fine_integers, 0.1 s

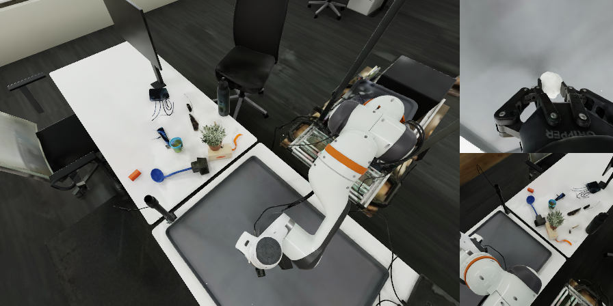R 655 31 59, -1 0 -100, 54 84 -1, 39. Camera 771 -6 1002, -35 -38 -86, -74 67 0
65490,3071,5851,-8850,-30006,93,3900

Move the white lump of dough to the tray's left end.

65825,3134,5840,-8883,-30082,-13,0
